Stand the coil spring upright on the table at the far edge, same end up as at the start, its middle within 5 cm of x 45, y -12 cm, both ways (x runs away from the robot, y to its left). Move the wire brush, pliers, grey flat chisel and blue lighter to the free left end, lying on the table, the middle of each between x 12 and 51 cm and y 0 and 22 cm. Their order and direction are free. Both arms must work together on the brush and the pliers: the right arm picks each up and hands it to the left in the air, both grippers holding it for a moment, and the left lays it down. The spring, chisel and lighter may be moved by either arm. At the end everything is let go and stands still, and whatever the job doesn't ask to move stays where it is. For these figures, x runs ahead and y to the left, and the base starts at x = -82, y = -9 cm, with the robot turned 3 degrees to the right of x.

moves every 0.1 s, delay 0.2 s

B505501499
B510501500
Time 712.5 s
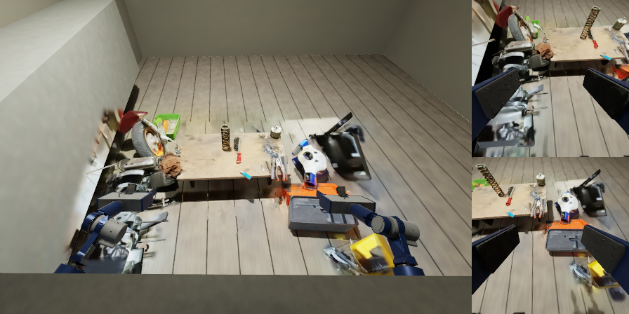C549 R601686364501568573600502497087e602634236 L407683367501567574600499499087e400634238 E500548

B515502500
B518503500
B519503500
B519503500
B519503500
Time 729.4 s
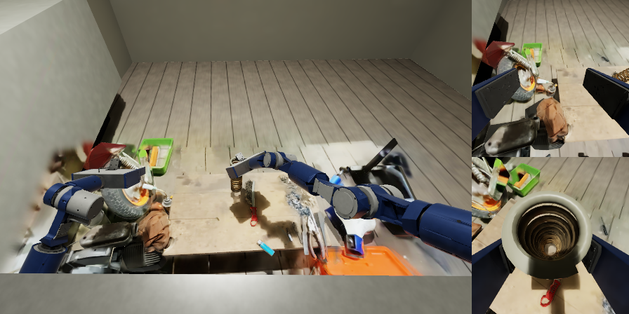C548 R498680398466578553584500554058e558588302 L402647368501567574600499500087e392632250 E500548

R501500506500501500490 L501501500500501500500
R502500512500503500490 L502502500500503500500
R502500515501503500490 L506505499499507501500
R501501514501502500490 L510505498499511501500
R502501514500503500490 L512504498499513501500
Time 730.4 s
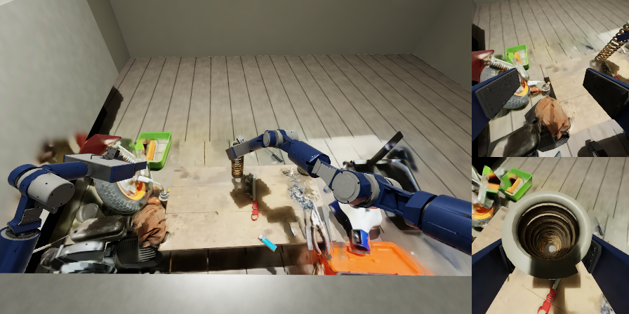C547 R507663409471577557589499546058e562581304 L418635367522569569595501469087e385627261 E500548

R501508506499502500490 L507503498500508501500
R500504504 L502500500
R500506503 L504502499500506501500
R501510502 L508504498499510501500
R501510501 L507502498499508501500e493503511
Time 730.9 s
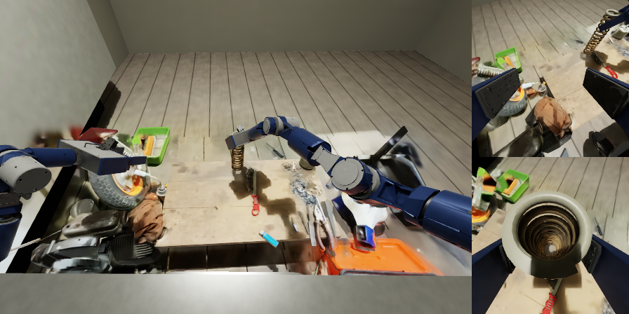C548 R501656413471577557589500545058e555576307 L415626366530570565590503456087e374622268 E500548

R500510501 L507503498500507501500
R500509500 L507502497500508501500
R501509500 L506503497499508501500
R501507501 L505501498499506501500
R501506501 L505501498500505500500
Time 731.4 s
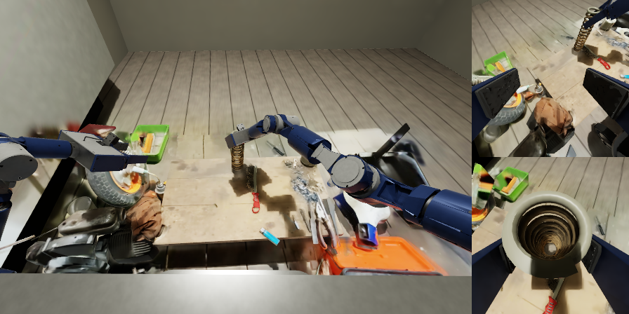C548 R501655412471577557589500545058e555575305 L419623364537571560583503444087e372618271 E500548

R501507500 L504502498500505500500
R501506500 L504501498500505501500
R501506500 L504501498500505501500
R501505501 L503501499500504500500
R501505501 L503501499499504501500
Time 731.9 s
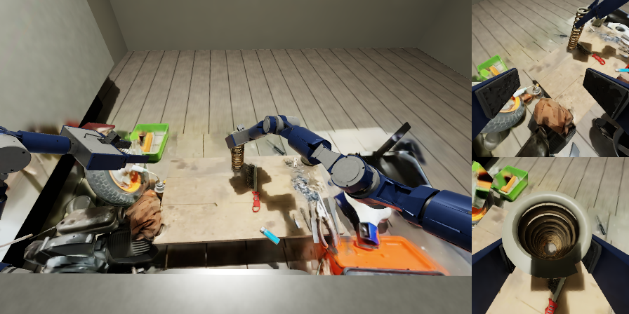C547 R499653412470577557588500547057e554573306 L420619363542571556578503437087e369614272 E500548

R501504500 L502500498
R501504500 L501500499
R501504500
R501505500 L501500499500502500500
R501506500 L501500498
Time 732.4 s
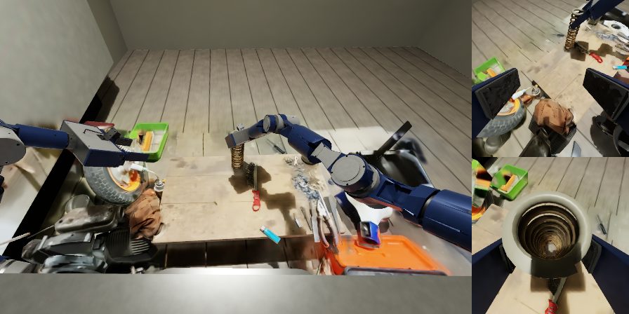C547 R500652415472577557590500544057e553572308 L421616368545572553574503433087e366611280 E500548

R500506500 L501500498
R501506501 L501501499
R501504501 L501500500500502500500
R501503500500500500529
R501502500500500500530
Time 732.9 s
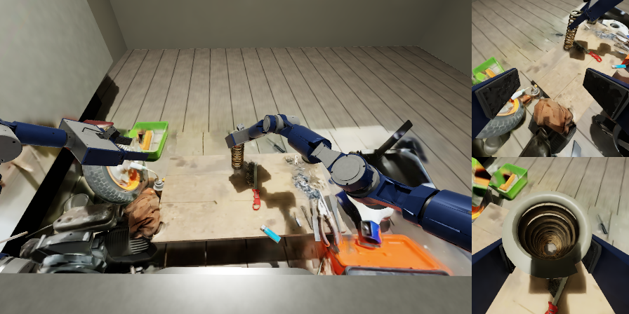C548 R500655416471577557589500545057e553576309 L421618367545572553574503433087e367613281 E500548

R501500501500500500519
R501502499
R501502499
R501502500
hold
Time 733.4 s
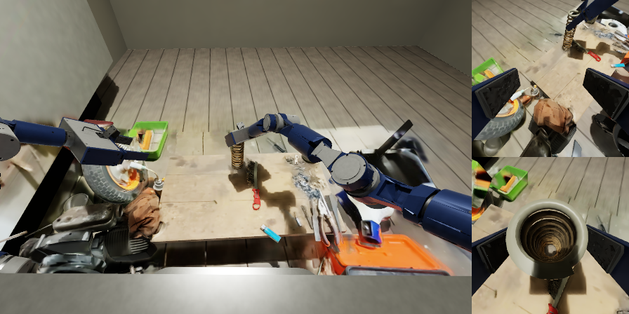C548 R499654417471576558589500545086e553575309 L421618367546572552573503432087e366613281 E500548

hold
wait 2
R502500498499500499500e497502498
R506498493496500497500e491504494
R510495486493500495500e485507489
R511492479491500494500e482509486
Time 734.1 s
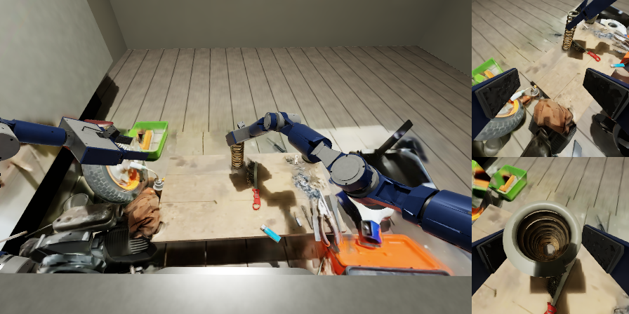C548 R501653416473578556589499545086e551576308 L421617367546572552573503432087e366613281 E500548

R510488475491500495500e481508485
R509487475492500497500e482508485
R505491482494500499500e489505490
R501497492e496502496
hold
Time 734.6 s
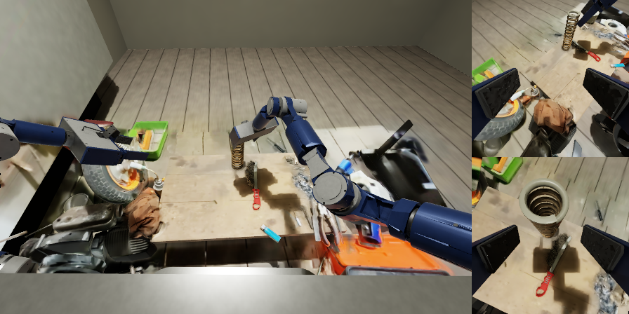C548 R507647405479587544589499545086e543579302 L421617367546572552573503432087e366613281 E500548

hold
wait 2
R503505499500502500500e500505498
R513517496499506499500e501515495
R524531491497511498500e504526491
R530542484497514497500e506535486
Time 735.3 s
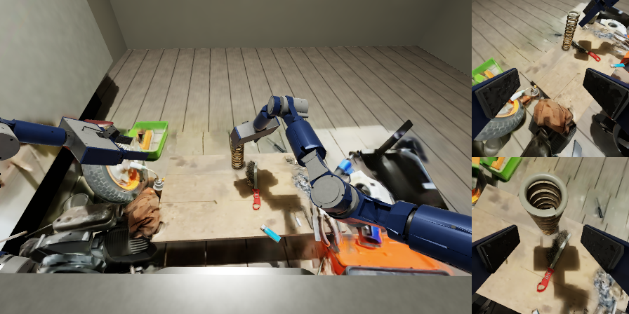C548 R508649404480588544590499543086e543582300 L421617367546572552573503432087e366613281 E500548

R531549477498516497500e508543479
R526551469498516498500e509546473
R519549463498515498500e510544470
R510545458498513499500e511541467
R502538456499511501500e510537465
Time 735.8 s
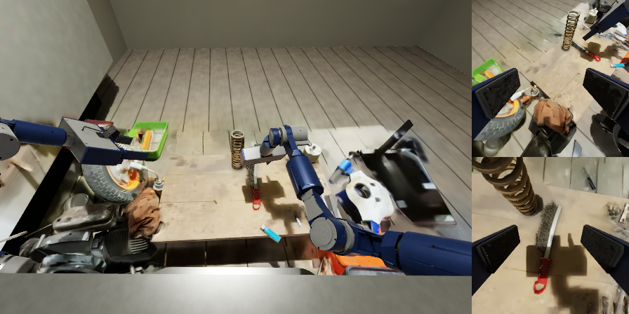C548 R522673391497590544599497513086e547602288 L421617367546572552573503432087e366613281 E500548

R497531458500508502500e509531466
R494523465499505502500e507522473
R495514478499503501500e504512484
R498506491e502505493
hold
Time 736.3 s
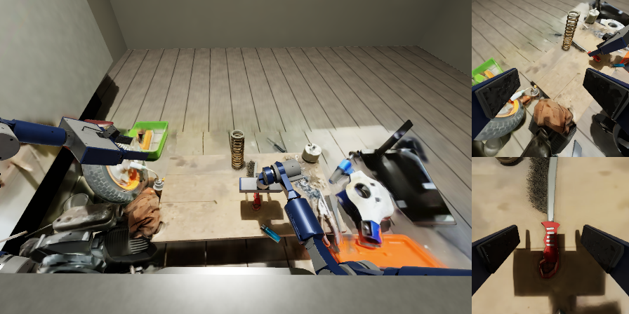C548 R520688371500591542600500500086e550616275 L421617367546572552573503432087e366613281 E500548

hold
hold
hold
R501505500500500500468
R502510500500500500468
R502513500500500500488
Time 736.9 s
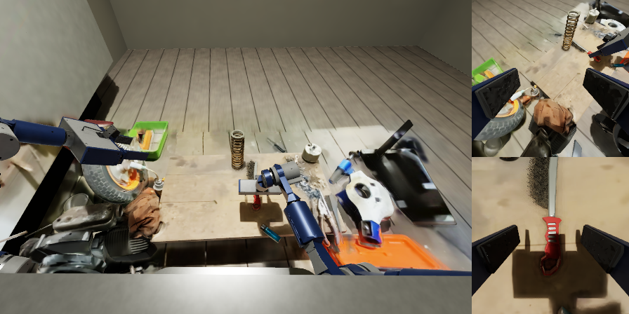C548 R521688372501591542600500500076e551617274 L421617367546572552573503432087e366613281 E500548

R501512500
R501510500
R500509500
R500505500500501500460
R500501500500501500460
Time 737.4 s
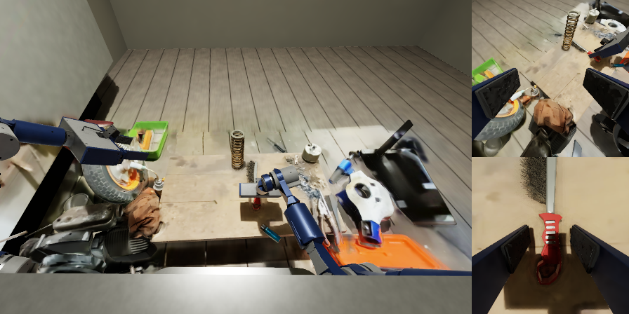C548 R521694371500591542600500500055e552618274 L421617367546572552573503432087e366613281 E500548

R500500500500500500466
R500501500500500500466
R500501500500500500466
R500491500
R500482500
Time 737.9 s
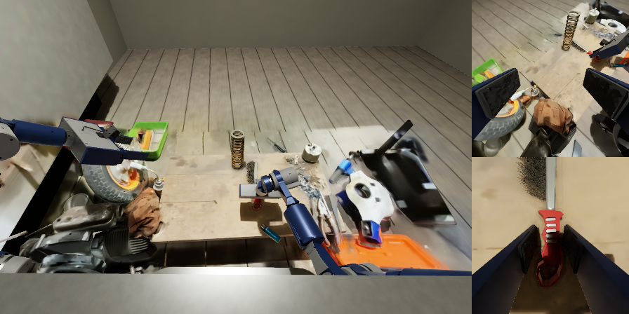C548 R521695371501591542600500499035e552618273 L421617367546572552573503432087e366613281 E500548

R503484494
R505488489
R505491486
R505490487
R505490487
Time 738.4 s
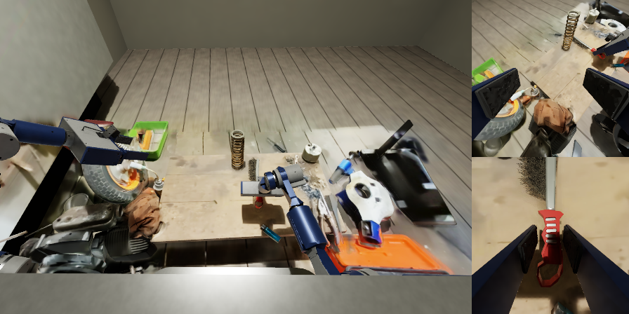C548 R523687367501591542600500498034e552620270 L421617367546572552573503432087e366613281 E500548

R504490488
R503491488500491500490
R502490489500483500490
R503491489500482500490
R502491490500482500490
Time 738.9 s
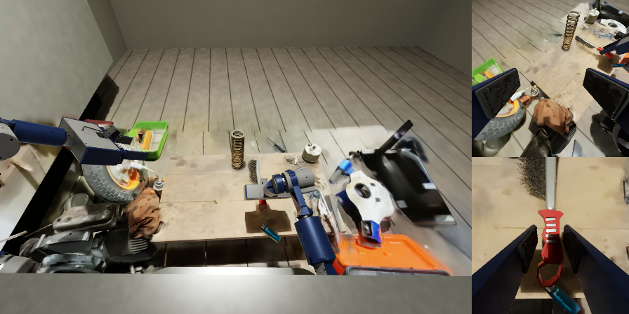C548 R525681361496591542599500512034e555624264 L421617367546572552573503432087e366613281 E500548

R502491491500481500490
R502490491500481501490
R501490492500482501490
R500491492501482500490
R500491493501481500490
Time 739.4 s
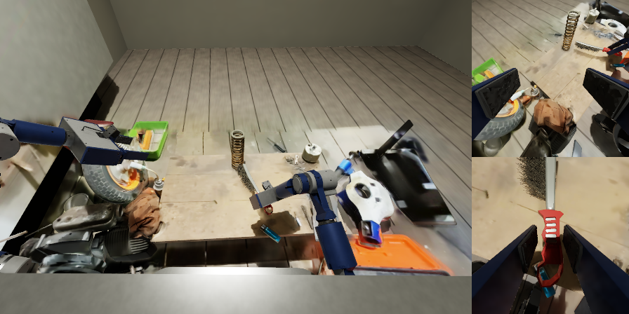C548 R525676355481591537589500546034e566628264 L421617367546572552573503432087e366613281 E500548

R500492493500481500490
R500492494500481500490
R500492495500481500490
R499493495500482500490
R499493495500482500490
